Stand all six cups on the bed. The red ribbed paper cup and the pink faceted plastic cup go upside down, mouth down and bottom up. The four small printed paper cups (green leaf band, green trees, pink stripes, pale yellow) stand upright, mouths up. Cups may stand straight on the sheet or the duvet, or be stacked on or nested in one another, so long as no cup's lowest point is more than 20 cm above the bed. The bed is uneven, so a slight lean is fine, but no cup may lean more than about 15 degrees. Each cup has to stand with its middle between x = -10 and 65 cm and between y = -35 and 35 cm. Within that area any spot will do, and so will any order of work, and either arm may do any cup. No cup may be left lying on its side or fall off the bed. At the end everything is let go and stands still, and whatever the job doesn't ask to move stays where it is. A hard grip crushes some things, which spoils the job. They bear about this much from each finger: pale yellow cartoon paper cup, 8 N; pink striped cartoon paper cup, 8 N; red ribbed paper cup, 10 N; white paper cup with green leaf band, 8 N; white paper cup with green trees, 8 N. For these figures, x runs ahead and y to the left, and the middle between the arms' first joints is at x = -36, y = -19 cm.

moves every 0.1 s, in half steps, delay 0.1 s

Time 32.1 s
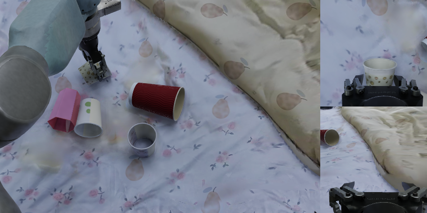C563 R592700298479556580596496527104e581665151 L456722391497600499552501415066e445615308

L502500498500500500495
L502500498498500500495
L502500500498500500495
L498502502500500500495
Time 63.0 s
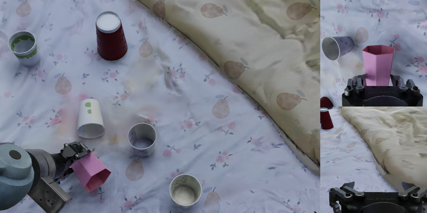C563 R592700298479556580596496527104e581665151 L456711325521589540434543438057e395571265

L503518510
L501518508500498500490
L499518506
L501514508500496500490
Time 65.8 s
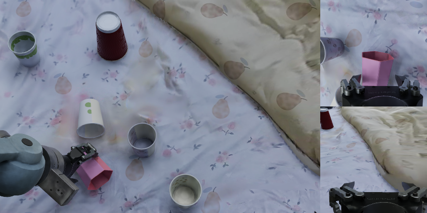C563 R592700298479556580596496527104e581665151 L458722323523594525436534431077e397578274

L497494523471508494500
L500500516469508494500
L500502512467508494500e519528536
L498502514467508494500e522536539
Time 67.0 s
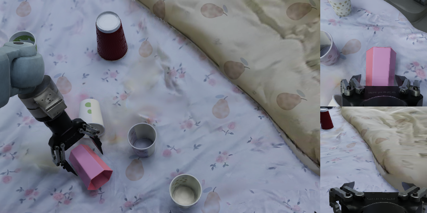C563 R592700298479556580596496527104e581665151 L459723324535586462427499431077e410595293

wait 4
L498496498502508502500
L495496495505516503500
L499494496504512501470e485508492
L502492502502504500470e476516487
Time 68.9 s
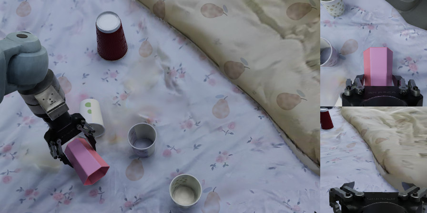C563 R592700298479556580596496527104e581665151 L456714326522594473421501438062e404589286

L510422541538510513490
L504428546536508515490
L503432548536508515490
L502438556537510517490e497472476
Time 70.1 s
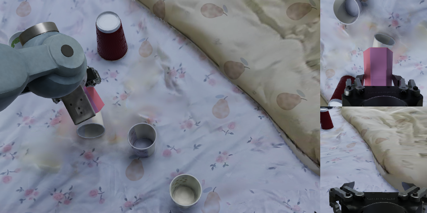C563 R592700298479556580596496527104e581665151 L455688358491592539410510457062e404573278

L496506561528506514490
L503508536517504510490
L499514536517504510490
L494516559530506514490
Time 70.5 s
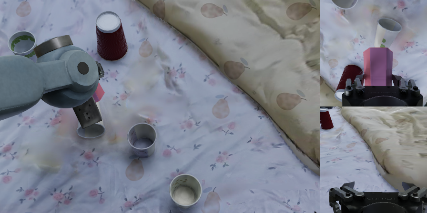C563 R592700298479556580596496527104e581665151 L455689368486584553408509461062e407575282

L495534563533508518490
L492542560533508518490e535550550
L491550554533508518490e533566552
L492558545531506518490
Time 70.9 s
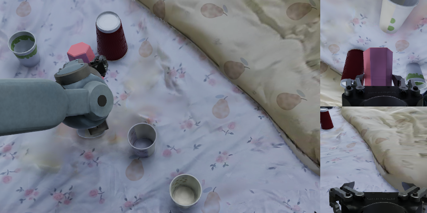C563 R592700298479556580596496527104e581665151 L455694381481565573405507469062e414581290

L493542523516502512490
L494538517514502510490e511558523
L494530527521502509490e505570522
L494548517517502508490
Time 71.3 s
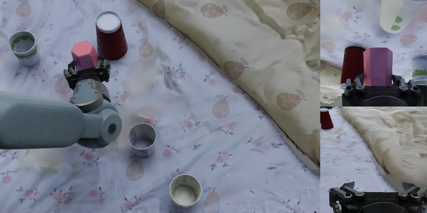C563 R592700298479556580596496527104e581665151 L454701388479551583404503473062e419593297

L496530513511502507490
L495522509507500505490e482556498
L497518506506500501490e477552495
L494524503504498499490
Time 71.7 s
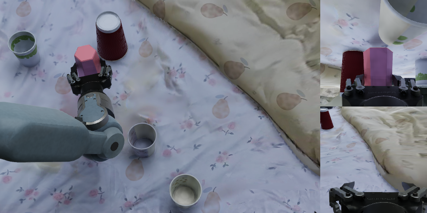C563 R592700298479556580596496527104e581665151 L454707390478543588403501476062e419605299

L497516505504500501490
L499510506e483536494
L499510504e478540489
L494512503502498500490
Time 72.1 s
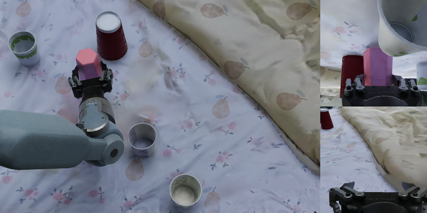C563 R592700298479556580596496527104e581665151 L454711390479541589403501476062e416612299

L499512504
L497508505502498502490e484536490
L499502504e482530488
L494504499
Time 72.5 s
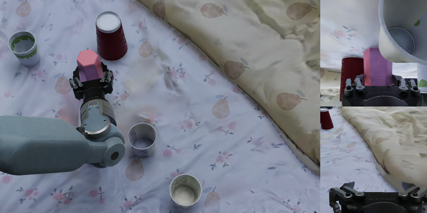C563 R592700298479556580596496527104e581665151 L454712391478539589403500476062e414617297

L496502501
L496502501
L496502501
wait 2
L498500498500500500524
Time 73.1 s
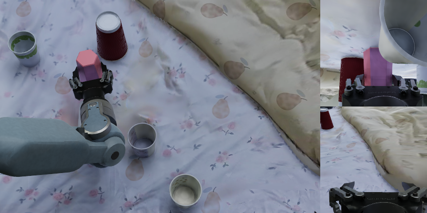C563 R592700298479556580596496527104e581665151 L454713391478539589403501476062e413619297

L498500498500500500524
L505482479500500500520e471512482
L514464458500502500506e460510473
L523446432
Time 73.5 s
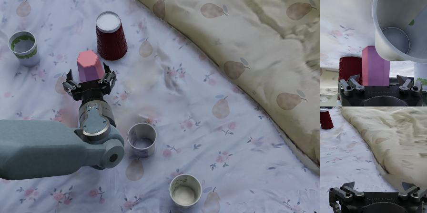C563 R592700298479556580596496527104e581665151 L453711388477539589403499475085e410619295

L531430417
L528444452e473492481
L518472487e482510486
L502496500
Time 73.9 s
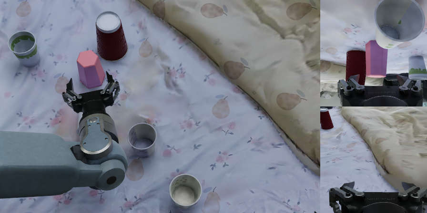C563 R592700298479556580596496527104e581665151 L457701377478540589403500476085e404617291

L504496499
L502494502
L502494502
L502496502
L502496502
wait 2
L503488477488502498492
L502478453473504494492
L504480439469506492494e445474449
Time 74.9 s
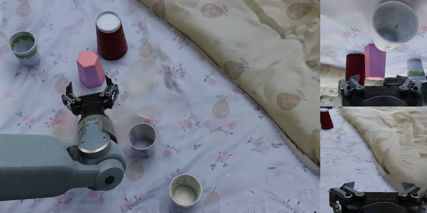C563 R592700298479556580596496527104e581665151 L456702373479547586403499477081e401617288

L507492434471508492500e451486450
L505504451479504493500
L504500459483504494500
L502502459481504497500
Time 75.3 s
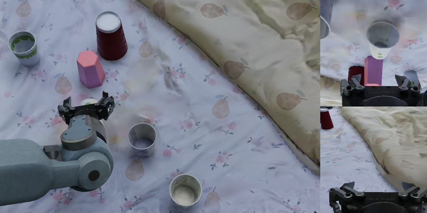C563 R592700298479556580596496527104e581665151 L457701361485563576402500481078e392613280

L501502462483504496500
L504500471488502498500
L500498484492500499500
L501504494494502499500
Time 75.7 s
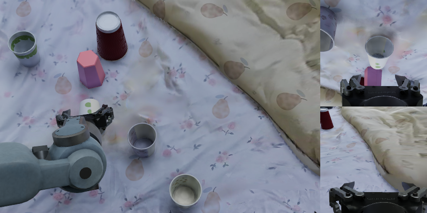C563 R592700298479556580596496527104e581665151 L457703354487572569402499483078e389611276

L497510496492502497500
L495512497492500497500
L494508501494500499500
L496508501
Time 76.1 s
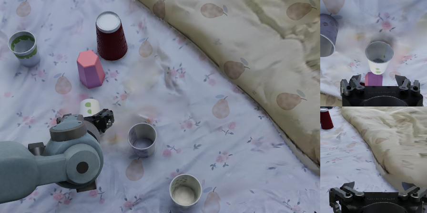C563 R592700298479556580596496527104e581665151 L458705352490576565401500484078e388611275

L496508501496500499500
L496512499494500499500
L494510499494500499500
L496504501
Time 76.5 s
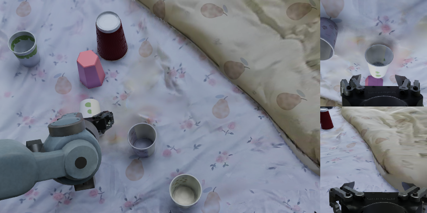C563 R592700298479556580596496527104e581665151 L458707352491578562401500485078e388611275

hold
hold
hold
L497516506
L496530513498498502500
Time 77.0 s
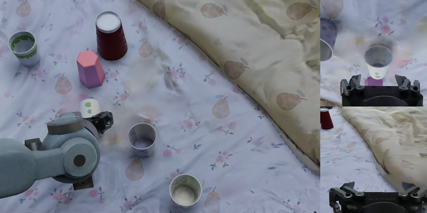C563 R592700298479556580596496527104e581665151 L457708352491578561401501485078e388611275

L494544513
L495546509
L492534503
L496528501
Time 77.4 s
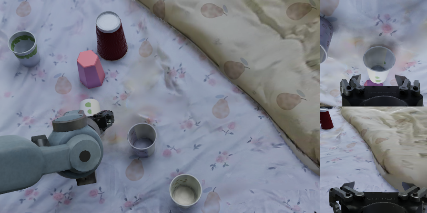C563 R592700298479556580596496527104e581665151 L457714355490579561401500484078e390613278

L499526504
L498528502
L496524501e500518500
L498520498e500516498
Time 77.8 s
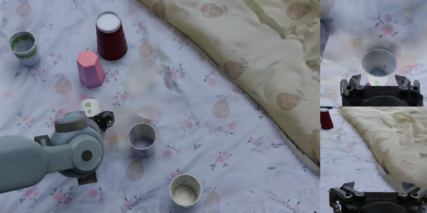C563 R592700298479556580596496527104e581665151 L457717356490579561401500484078e391615279

L498516498
L498516500500500500495
L500516502500500500495
L500518500498500500495
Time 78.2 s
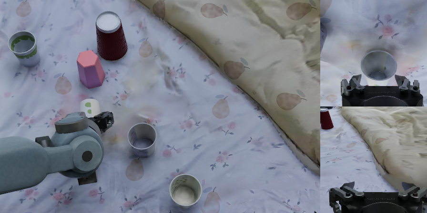C563 R592700298479556580596496527104e581665151 L456719357490579561401500484075e391617279

L500514498498500500495
L499510494498500500495
L501508494498500500495
L501508494498500500495
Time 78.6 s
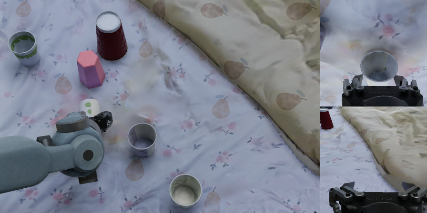C563 R592700298479556580596496527104e581665151 L456720358490579561401500484069e392617280

L501508494498500500495
L499508494498500500495
L499506496500500500495
L499504496500500500495
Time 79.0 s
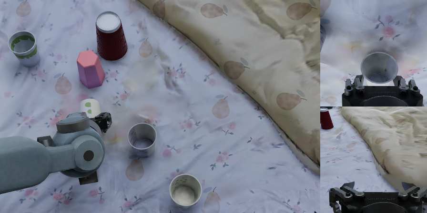C563 R592700298479556580596496527104e581665151 L456721357490579561401500484063e392617280

L499504496
L499502496
hold
L500502498500500500508
hold
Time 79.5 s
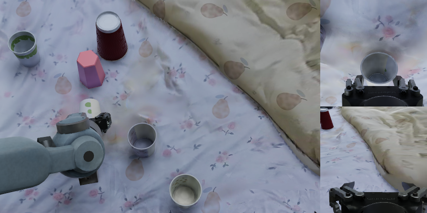C563 R592700298479556580596496527104e581665151 L456721357490579561401500484062e392617280

hold
hold
L499486496493496495500
L499470496488492489500
L502464502484488484500
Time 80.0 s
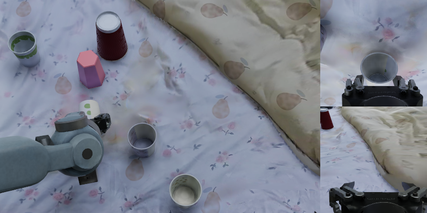C563 R592700298479556580596496527104e581665151 L456721355490582557402501482062e391617279

L506458513485482480500
L502458518485480478500
L500460516483480478500
L500462514483480478500
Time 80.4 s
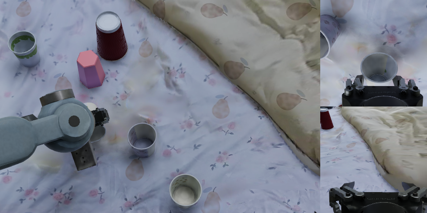C563 R592700298479556580596496527104e581665151 L457718352497591542405511469062e389615276

L501464510483480478500
L501472504481480478500
L501476504481480480500
L501478504483478480500e493512491
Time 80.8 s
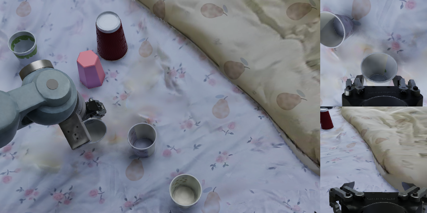C563 R592700298479556580596496527104e581665151 L458715350506596526413518454062e388614274

L500480500483478478500e492514489
L501488494479480479500
L499488494479480479500
L501488496481480478500
